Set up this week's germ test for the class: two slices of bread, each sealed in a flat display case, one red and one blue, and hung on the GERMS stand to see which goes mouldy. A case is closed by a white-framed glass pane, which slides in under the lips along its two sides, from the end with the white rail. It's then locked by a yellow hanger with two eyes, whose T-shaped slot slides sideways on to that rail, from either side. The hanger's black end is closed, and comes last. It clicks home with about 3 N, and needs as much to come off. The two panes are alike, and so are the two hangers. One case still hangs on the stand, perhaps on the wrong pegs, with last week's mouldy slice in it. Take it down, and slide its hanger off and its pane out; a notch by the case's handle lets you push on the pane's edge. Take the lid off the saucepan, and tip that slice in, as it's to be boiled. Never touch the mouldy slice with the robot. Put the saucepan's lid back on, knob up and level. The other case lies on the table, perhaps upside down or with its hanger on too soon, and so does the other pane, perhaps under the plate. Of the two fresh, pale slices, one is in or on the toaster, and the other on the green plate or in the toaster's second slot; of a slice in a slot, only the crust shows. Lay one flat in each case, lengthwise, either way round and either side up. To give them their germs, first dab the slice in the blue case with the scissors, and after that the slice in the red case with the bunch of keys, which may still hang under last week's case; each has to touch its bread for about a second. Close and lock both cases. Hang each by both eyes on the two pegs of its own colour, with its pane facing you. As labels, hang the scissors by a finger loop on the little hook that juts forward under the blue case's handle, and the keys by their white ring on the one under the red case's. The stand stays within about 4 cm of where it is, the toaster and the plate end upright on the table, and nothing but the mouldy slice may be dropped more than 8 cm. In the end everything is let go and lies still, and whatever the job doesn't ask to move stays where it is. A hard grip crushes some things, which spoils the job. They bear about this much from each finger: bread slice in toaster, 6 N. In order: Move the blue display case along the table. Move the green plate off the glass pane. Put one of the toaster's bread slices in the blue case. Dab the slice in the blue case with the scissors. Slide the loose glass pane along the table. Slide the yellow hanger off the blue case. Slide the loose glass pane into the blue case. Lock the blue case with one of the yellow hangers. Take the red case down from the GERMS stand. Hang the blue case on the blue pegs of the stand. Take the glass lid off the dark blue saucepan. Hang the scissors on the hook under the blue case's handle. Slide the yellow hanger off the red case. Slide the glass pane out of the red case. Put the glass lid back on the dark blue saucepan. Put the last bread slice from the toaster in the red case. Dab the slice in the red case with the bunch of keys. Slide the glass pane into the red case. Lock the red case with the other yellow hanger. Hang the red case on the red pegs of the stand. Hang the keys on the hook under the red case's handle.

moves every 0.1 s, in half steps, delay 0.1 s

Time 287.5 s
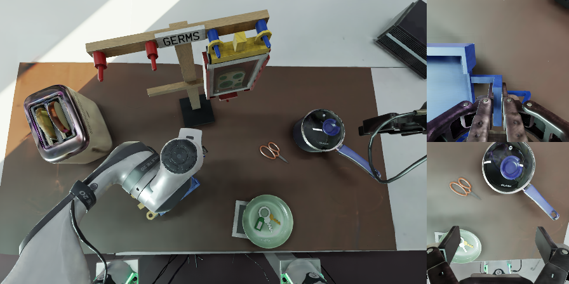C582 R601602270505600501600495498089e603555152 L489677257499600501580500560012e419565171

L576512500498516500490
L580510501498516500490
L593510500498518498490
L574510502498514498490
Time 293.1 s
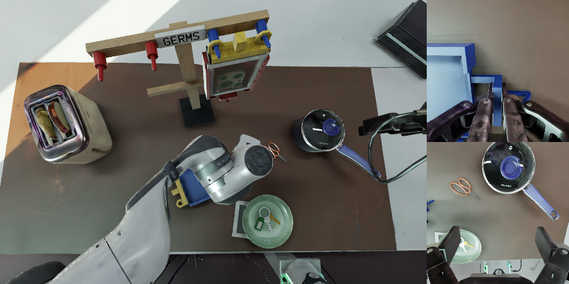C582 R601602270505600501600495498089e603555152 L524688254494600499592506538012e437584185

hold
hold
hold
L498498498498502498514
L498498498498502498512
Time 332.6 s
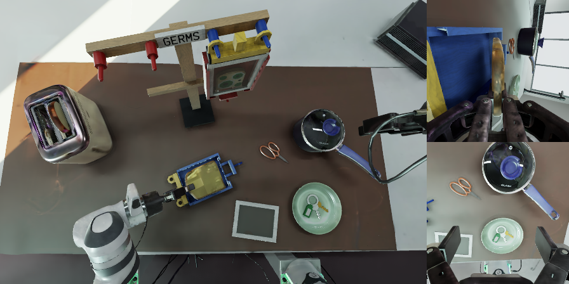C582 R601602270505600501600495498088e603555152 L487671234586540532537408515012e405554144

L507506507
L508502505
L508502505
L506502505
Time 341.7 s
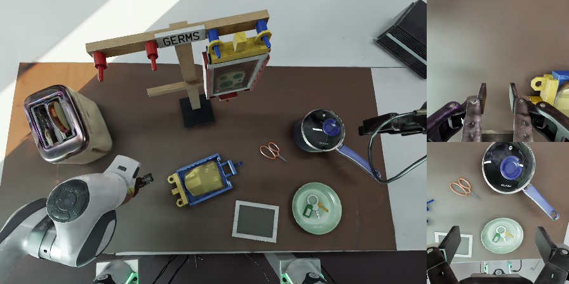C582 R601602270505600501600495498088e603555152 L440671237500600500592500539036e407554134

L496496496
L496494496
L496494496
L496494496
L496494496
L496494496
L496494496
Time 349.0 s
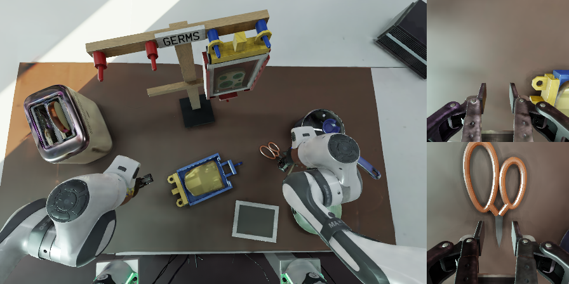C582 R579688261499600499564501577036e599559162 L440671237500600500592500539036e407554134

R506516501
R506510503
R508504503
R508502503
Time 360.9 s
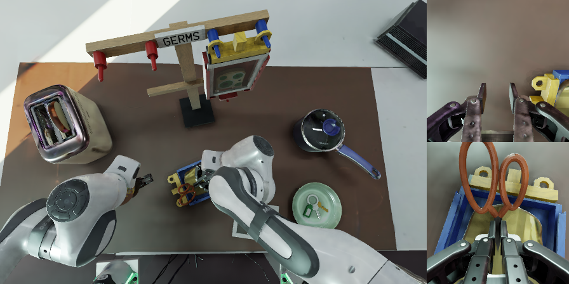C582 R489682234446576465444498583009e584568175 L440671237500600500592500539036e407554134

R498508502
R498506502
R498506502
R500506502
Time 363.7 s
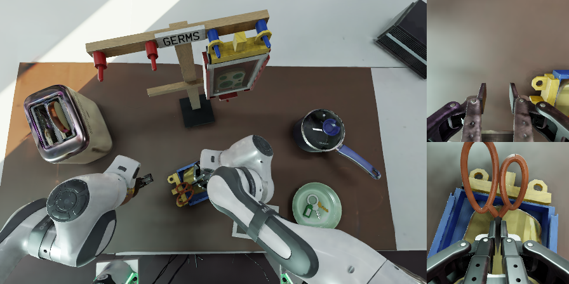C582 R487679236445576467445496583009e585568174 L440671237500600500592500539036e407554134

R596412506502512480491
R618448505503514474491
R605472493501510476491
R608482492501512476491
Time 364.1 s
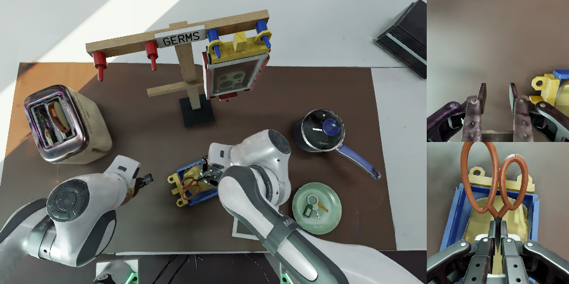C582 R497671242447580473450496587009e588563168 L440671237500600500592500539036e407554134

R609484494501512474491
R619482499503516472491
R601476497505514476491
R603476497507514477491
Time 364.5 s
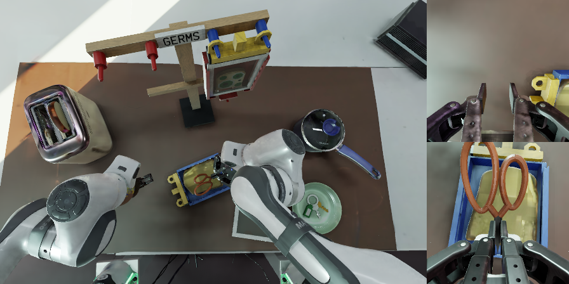C582 R508673244452584475454500589009e590562166 L440671237500600500592500539036e407554134

R607476500507516475491
R616480503507518473491
R601476499505516476491
R603478499507516477491
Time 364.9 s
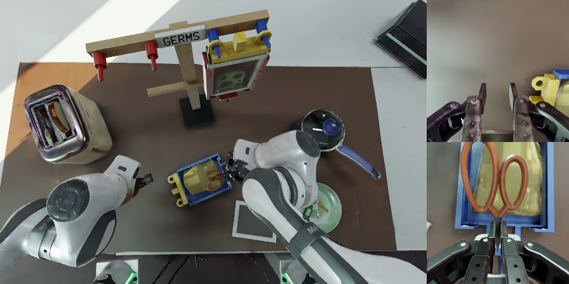C582 R520674247458588480459501591009e592560163 L440671237500600500592500539036e407554134

R606478502507516475491
R616480503507518473491
R599476499506516479491
R601476499506518479491
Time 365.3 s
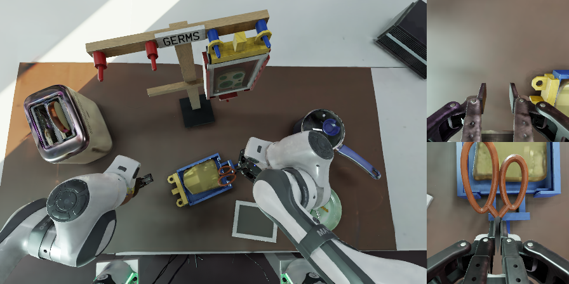C582 R533676250465592485465502594009e594559161 L440671237500600500592500539036e407554134

R605478499507518477491
R614480502507520473491
R597476496507516477491
R599476499506516479491
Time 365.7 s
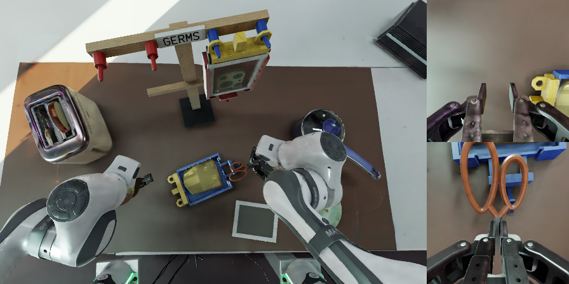C582 R544678253471595490471502596009e596558159 L440671237500600500592500539036e407554134

R603476499507518477491
R614478502507520475491
R597474498506518479491
R599474499506518479491
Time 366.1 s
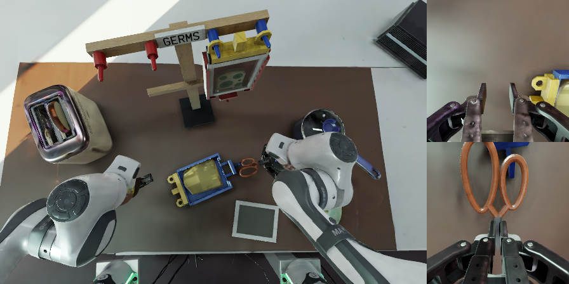C582 R555680256478597493476501597009e597558159 L440671237500600500592500539036e407554134

R599474499509518477491
R599476499509518477491
R593474496506516479491
R573472492506514485491
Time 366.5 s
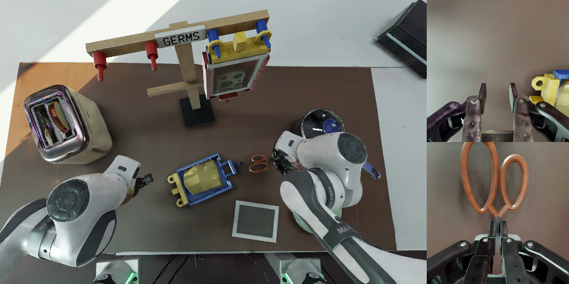C582 R566681259486599497482500598009e598557159 L440671237500600500592500539036e407554134

R563470491506514485491
R557468490506512485491
R556468488504512486491
R554468488504512486491
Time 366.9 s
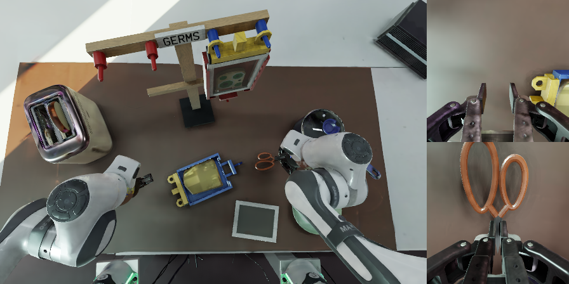C582 R572682260490599499485499599009e599557159 L440671237500600500592500539036e407554134

R552468488503510488491
R550468487503510488491
R548470487505510489491
R547470489505510487491
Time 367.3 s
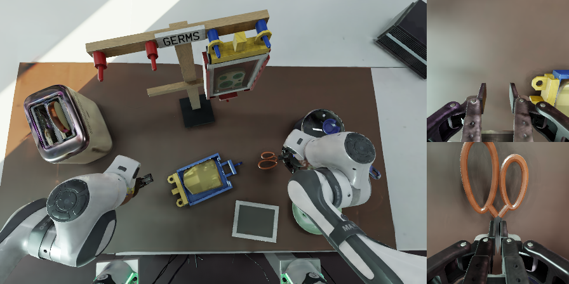C582 R576682261492600500487499599009e600557159 L440671237500600500592500539036e407554134

R544470487503510488491
R538468484503510490491
R534466486503508490491
R532466485503508490491
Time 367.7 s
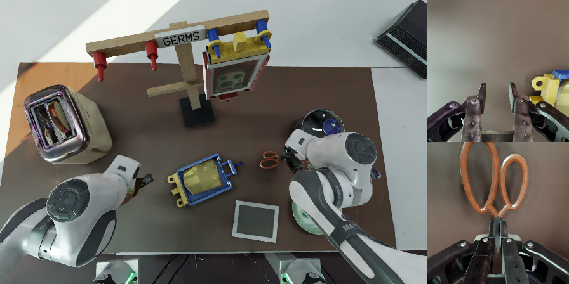C582 R578683261493600500488499599009e600557159 L440671237500600500592500539036e407554134

R530466483503508490491
R528466483503508492491
R524468484503506494491
R518472486502504496491
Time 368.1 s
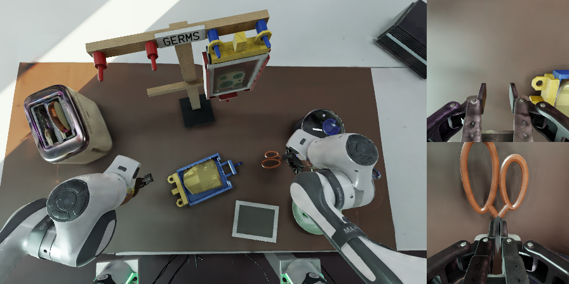C582 R580682261496600501490498599008e600557157 L440671237500600500592500539036e407554134

R511478489
R503488492
R500498496
R498504502
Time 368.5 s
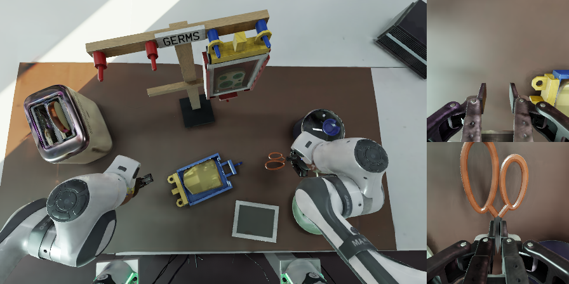C582 R582678259497600503492497600008e600556153 L440671237500600500592500539036e407554134

R498506504
R497506506
R497506506
R497506506
R497506506
R497506506
R497506506
R497504506
R497502508
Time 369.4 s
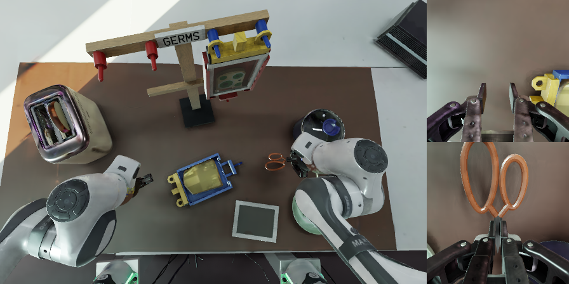C582 R582678258497600502492498600008e600556153 L440671237500600500592500539036e407554134

R497500508
R497498508
R497498506
hold
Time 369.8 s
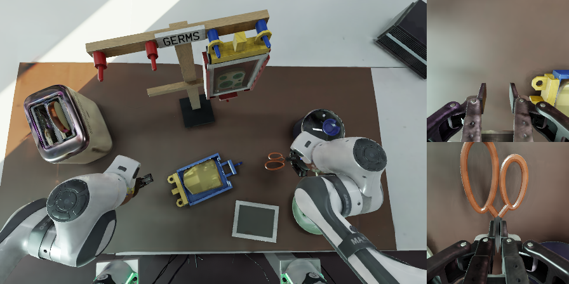C582 R582679259497600502492498600008e600556154 L440671237500600500592500539036e407554134

hold
hold
hold
R500518498500500496491
R500534498501500494491
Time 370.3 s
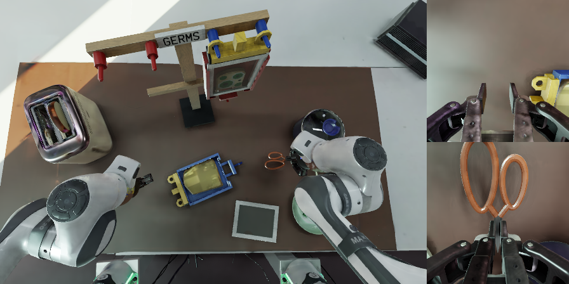C582 R582679260497600502491498600008e600556154 L440671237500600500592500539036e407554134

R500534498
R496538500500502496491
R496536500502502496491
R496532500503502494491
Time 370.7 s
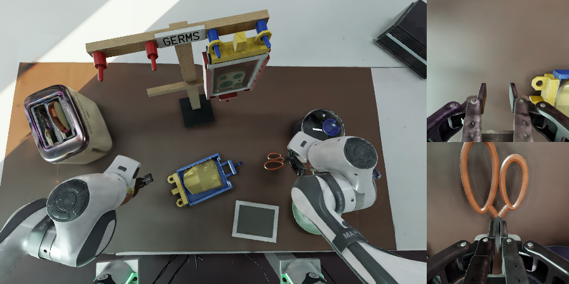C582 R583683259500600501491499600008e600557157 L440671237500600500592500539036e407554134

R496526500
R496524498
R496522498
R498516498
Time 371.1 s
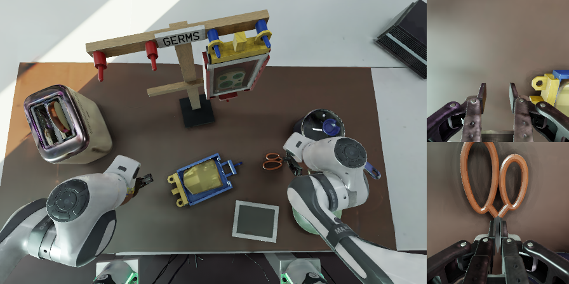C582 R582687260502600501491500600008e600558160 L440671237500600500592500539036e407554134

R498518498
R498518498
R498516496
R498512496
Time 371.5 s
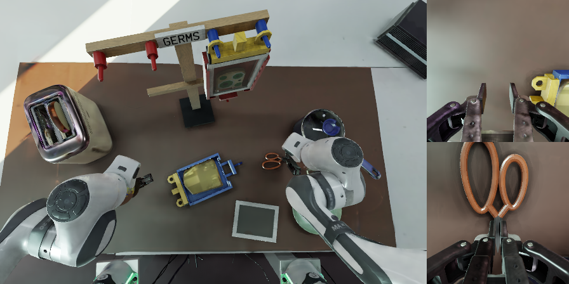C582 R582689260502600501490500600008e600558161 L440671237500600500592500539036e407554134

R498508496
R498508496
R498508496
R498508496
R499508494
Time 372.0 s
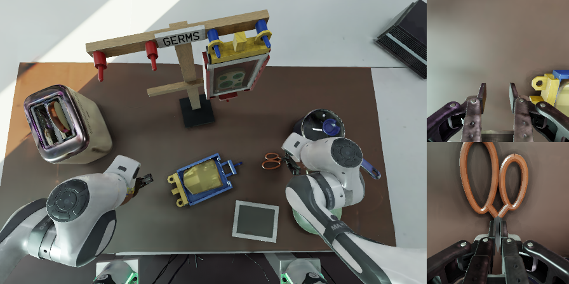C582 R582689260502600501491499600009e600558161 L440671237500600500592500539036e407554134

R499506494
R499504494
R498502496
R498500496
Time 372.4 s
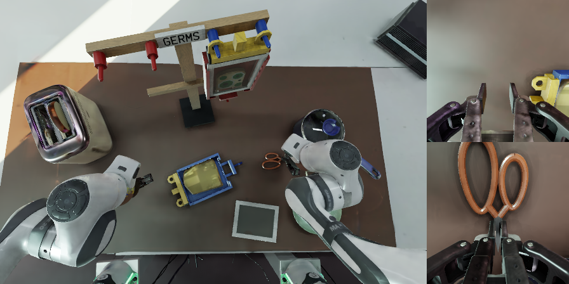C582 R582690260502600502492498600009e600558161 L440671237500600500592500539036e407554134

R498500496
R498498496
R498498496
R498498496
R498498496
R498498496
R498498496
R498498496
R498498496500500500527
R500498498500500500527
R502498498500500500527
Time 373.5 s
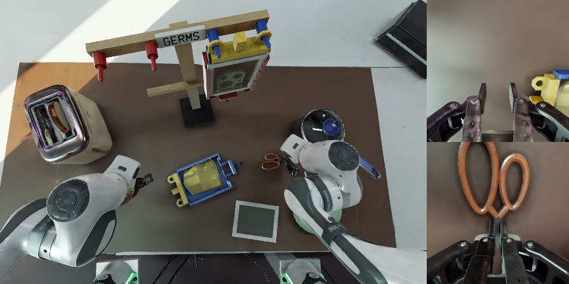C582 R582691259502600502491498600015e599558161 L440671237500600500592500539036e407554134

R504496500500500500515
R508496503
R508494503
R508494503
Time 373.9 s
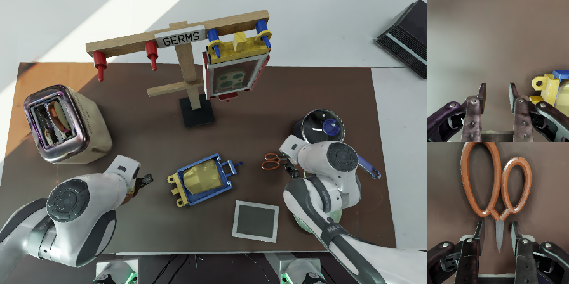C582 R581691259502600502491498600036e599558161 L440671237500600500592500539036e407554134

R508494503
R508494503
R506494503
R502496502
hold
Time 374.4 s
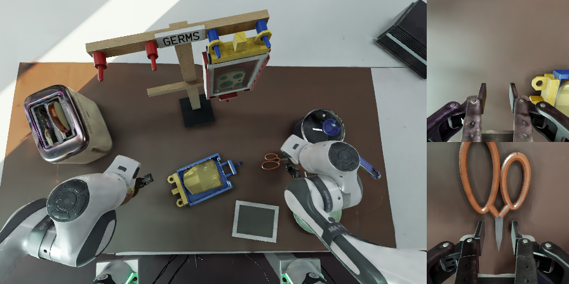C582 R582691259502600502492498600036e600558161 L440671237500600500592500539036e407554134

R498468500
R498440498
R496412498
R494396499
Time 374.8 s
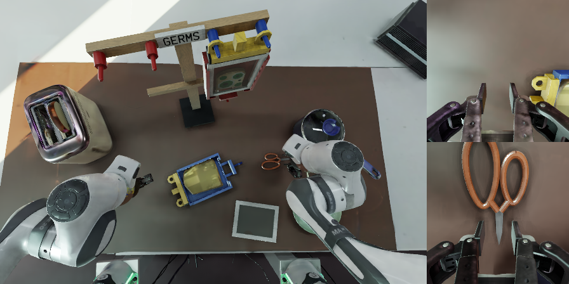C582 R583687259503600502492498600036e600557158 L440671237500600500592500539036e407554134

R492422499
R488456501
R486488500
R486506502
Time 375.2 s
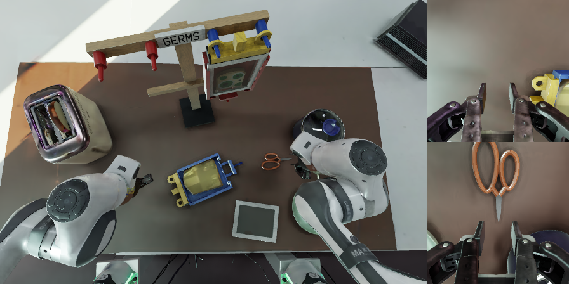C582 R584674259504600504492497600036e600555151 L440671237500600500592500539036e407554134

R486510502
R486510502
R488510503
R491510505
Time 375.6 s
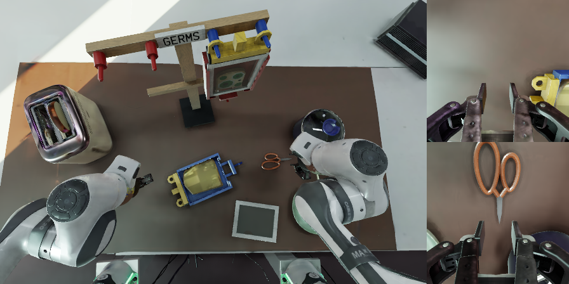C582 R583674258503600503492497600036e600555151 L440671237500600500592500539036e407554134

R495508506
R497506508
R499502510
R499498508
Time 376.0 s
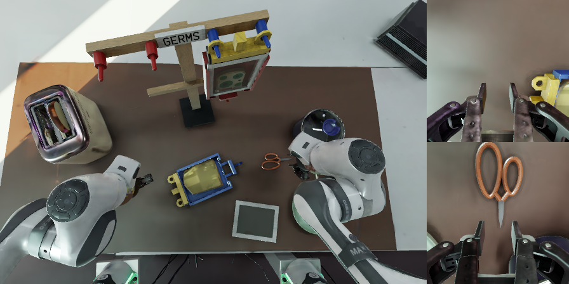C582 R582675258502600502491498600036e600555152 L440671237500600500592500539036e407554134

R499498506
hold
hold
hold
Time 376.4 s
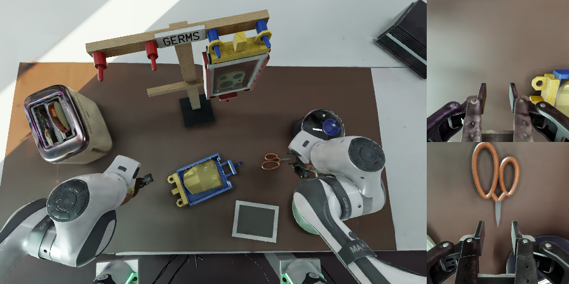C582 R582675259502600502491498600036e600555152 L440671237500600500592500539036e407554134

R487500493500502500500e498498496
R451502471498506502500e494496485
R400504439496512502500e487494470
R354506398494520501500e485490454
R323506356494526501500e487488436
